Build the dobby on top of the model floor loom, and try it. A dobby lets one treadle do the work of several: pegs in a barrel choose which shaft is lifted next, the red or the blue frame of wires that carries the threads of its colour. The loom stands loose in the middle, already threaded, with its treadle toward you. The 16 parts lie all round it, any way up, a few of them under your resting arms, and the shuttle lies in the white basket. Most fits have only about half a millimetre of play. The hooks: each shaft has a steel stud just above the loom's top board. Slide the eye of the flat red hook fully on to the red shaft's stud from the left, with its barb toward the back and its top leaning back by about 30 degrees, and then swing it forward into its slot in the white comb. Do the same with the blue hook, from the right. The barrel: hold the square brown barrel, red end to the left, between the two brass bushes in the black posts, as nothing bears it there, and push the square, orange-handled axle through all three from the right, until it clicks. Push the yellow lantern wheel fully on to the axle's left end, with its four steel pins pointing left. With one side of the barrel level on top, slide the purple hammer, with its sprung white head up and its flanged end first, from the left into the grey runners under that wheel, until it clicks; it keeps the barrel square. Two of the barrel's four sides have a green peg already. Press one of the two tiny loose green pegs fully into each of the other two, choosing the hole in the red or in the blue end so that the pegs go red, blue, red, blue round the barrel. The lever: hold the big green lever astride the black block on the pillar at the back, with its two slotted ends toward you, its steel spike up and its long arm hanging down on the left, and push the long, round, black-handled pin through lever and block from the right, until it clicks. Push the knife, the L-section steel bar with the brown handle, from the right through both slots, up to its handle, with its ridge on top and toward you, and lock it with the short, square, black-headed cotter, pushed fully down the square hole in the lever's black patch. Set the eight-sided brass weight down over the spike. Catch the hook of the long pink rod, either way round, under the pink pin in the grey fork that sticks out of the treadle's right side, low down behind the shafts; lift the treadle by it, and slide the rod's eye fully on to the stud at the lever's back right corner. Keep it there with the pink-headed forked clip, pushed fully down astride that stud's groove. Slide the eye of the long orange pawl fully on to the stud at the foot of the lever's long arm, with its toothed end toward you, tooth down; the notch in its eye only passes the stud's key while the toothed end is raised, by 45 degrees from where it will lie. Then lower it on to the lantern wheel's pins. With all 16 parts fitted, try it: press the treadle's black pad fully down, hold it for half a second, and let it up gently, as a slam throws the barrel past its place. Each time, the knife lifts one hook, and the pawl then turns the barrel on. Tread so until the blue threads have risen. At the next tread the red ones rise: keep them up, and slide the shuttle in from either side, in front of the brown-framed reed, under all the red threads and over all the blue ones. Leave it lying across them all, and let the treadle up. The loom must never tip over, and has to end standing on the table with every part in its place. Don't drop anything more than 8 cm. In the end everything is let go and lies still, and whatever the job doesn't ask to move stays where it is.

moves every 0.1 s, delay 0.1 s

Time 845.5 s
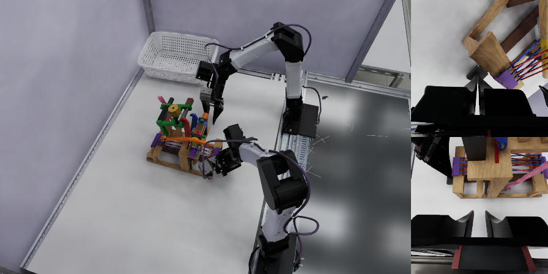C555 R502748440475552418405502531025 L516765401458589518455462581000

R498484497498499503500 L501502497
R498488498498499503500 L501503497
R500494499 L502502498
L502503498
L502502498
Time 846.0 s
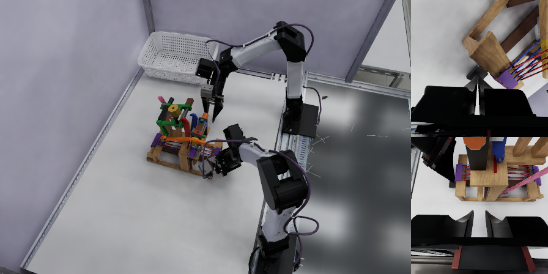C555 R502744439474549417404500529025 L516765401458589518455462581000

L501502498
L501502497
R499502501 L501502498
L502502498
L502502498
L502502498
L502503498
L501503497
L501502497
L501503497
L502502498
L502502498
L502503498
L502502498
L502501499
L502500499
L501499499500501500500
L501498499
L501497500
L501496500501501500500
L501495501
L500493501502501501500
L501491502
L500489502503501501500
L500487502504501501500
L500486503505501501500
L500483505506501502500
L499482507506501502500
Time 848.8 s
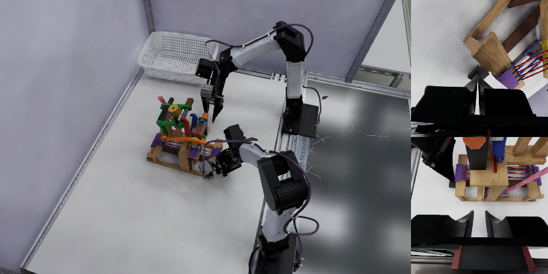C555 R502744439474549417404500529025 L517764400458589518455463581000

L498480509507501502500
L497479509508500502500
L497478510508501503500
L498477512509501503500
L498477512509501503500
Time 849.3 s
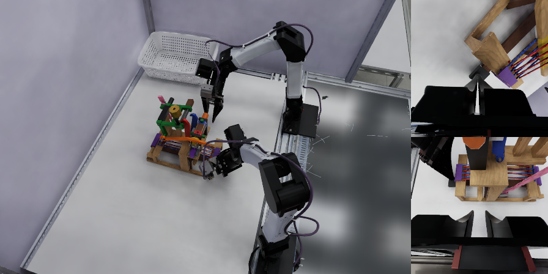C555 R502744439474549417404500529025 L517763399458589518455462581000

L497477512509500503500
L496476512510500503500
L496475513510500503500
L496475513511500503500
L496474514511500503500
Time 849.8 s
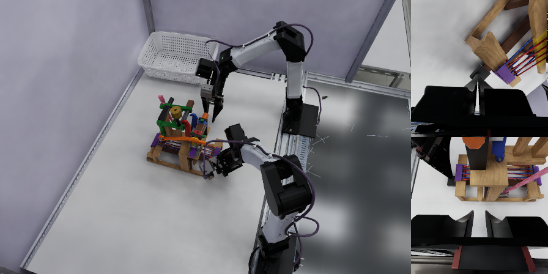C555 R502744439474549417404500529025 L517761399457589519455461581000

L496473516512500504500
L495471518513500504500
L495470519513500504500
L494469518513500504500
L494469519514500504500
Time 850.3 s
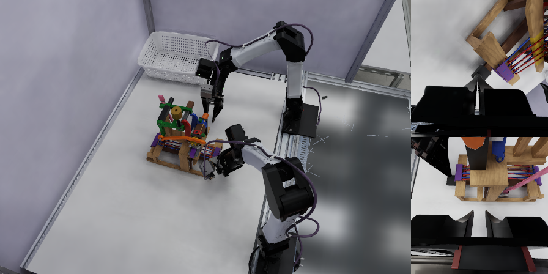C555 R502744439474549417404500529025 L517760398457588519456461580000

L494468519514500505500
L494468520514500505500
L495469520514500505500
L494469519514500504500
L494471519513500504500
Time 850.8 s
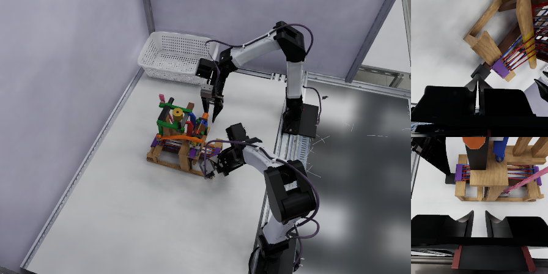C555 R502744439474549417404500529025 L517757398456587522456458579000

L494473518513500504500
L495475518512500504500
L495476518512500504500
L495476518512500504500
L494476518512500504500
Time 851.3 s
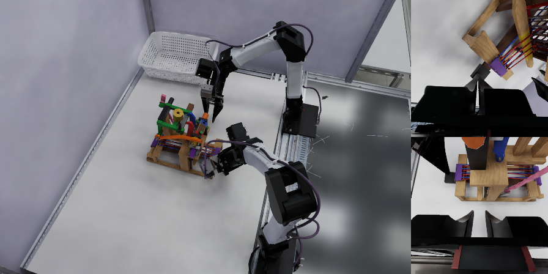C555 R502744439474549417404500529025 L517756399456587523456457579000

L494478517511500504500
L495483515509500503500
L496490511506500502500
L497492509504500501500
L498494507503500501500
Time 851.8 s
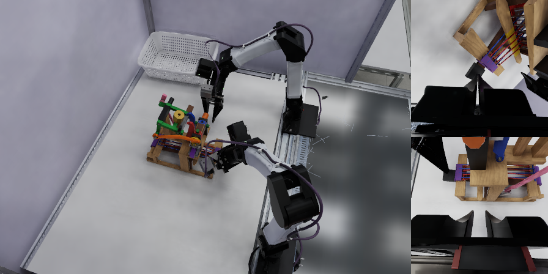C555 R502744439474549417404500529025 L516751402454584530457450575000

L499495505
L499496504
L499496503
L499497502
L499497502
L500497502
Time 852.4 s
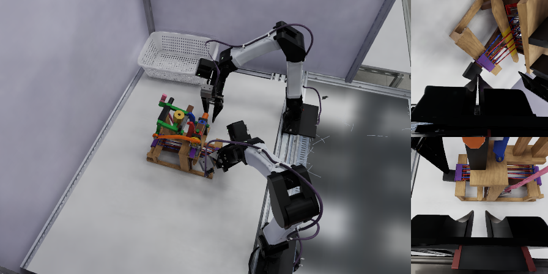C555 R502744439474549417404500529025 L516751403453583531458448574000

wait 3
L501502498
L501502498
L501502498
L501502498
L501502498
R506489509500501500535 L501499498
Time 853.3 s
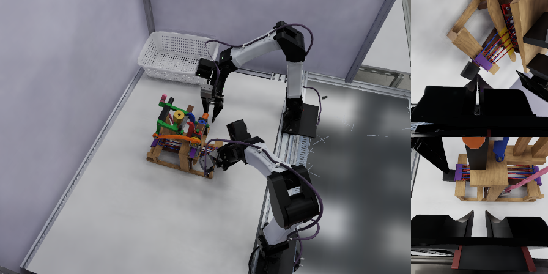C555 R502744439474549417404500529025 L515750403453582532458447574000

R511479518499503500535 L501497498
R515472522499503500525 L501495498
R522463508496505500500 L500492499
R527456489493505501500 L500489501
R529456478491506501500 L500488501
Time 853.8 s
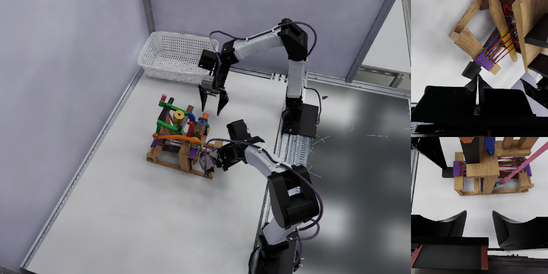C555 R503738447468549419407499536060 L516749403453583531458448574000

R532461469487506498500 L500488500
R529466465484506497500 L500487500
R526470465484506496500 L499487500
R518479473487504497500 L498480499
R509485483490502498500 L498474497501499500500
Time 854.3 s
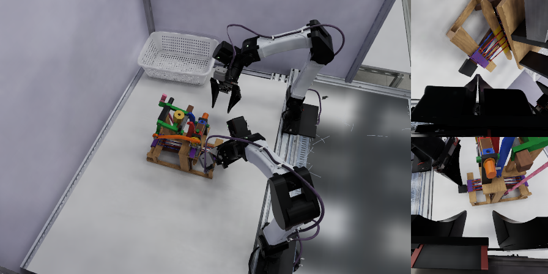C555 R513725438460541418410502545060 L515745403453582531458448574000

R504494490493500498500 L497465493502498500540
R505501492495499497500 L495459488504498500540
R506503492496498497500 L493458480506496500540
R507503493496498498500 L491462474507495500522
R506502493497498498500 L489469473507495500518
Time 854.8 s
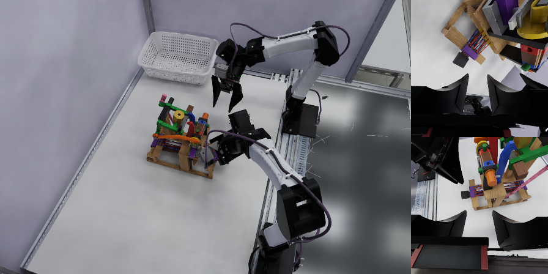C555 R513722436458537417412505547060 L515731402451579537458442570046

R505501495 L490476475506495500510
R502498497 L492485479505497499500
R501498499 L494492482503497499500
L495497484502498499500
L497501486501498499500
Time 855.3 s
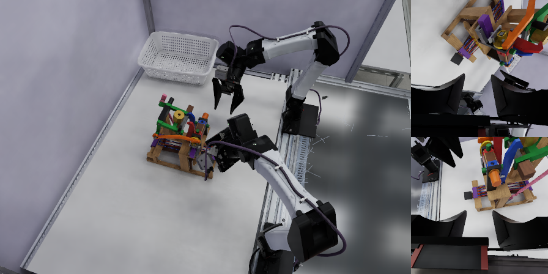C555 R514722435460536415411508545060 L511718394447574543455433560060

L497505487
L496506488500499499500
L496506489
L496505489500499499500
L496504491
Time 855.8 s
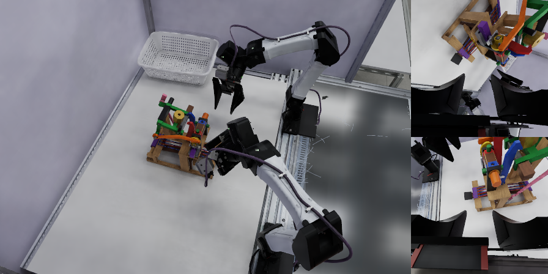C555 R514722435460535415411507545060 L511716391446572545455431557060

L497506493
L497509494
L498511496
L498511496
L498511496
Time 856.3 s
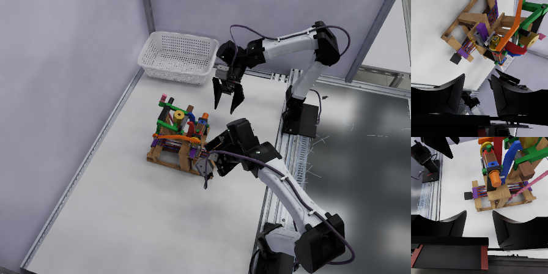C555 R514722435460535415411507545060 L510714390446571546455430555060

L498511496
L498510497
L499506499
L499503500
hold
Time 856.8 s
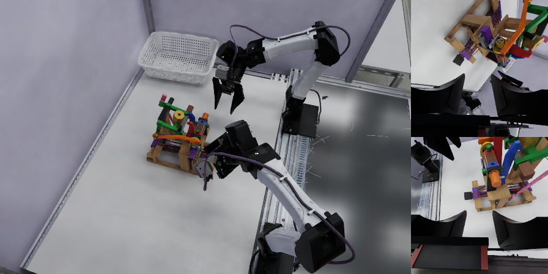C555 R514722435460535415411507545060 L510717389447572544454432557060

hold
hold
hold
hold
hold
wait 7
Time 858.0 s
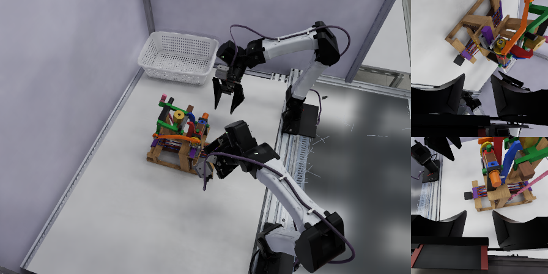C555 R514722435460535415411507545060 L510717389447573544454432557060

hold
hold
hold
hold
hold
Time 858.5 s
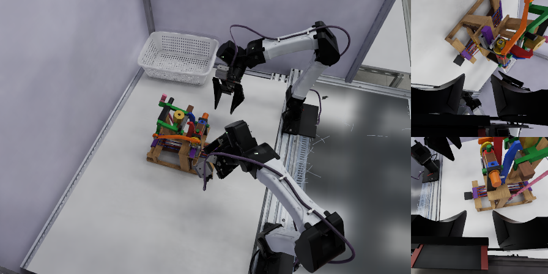C555 R514722435460535415411507545060 L510717389447573544454432557060

done
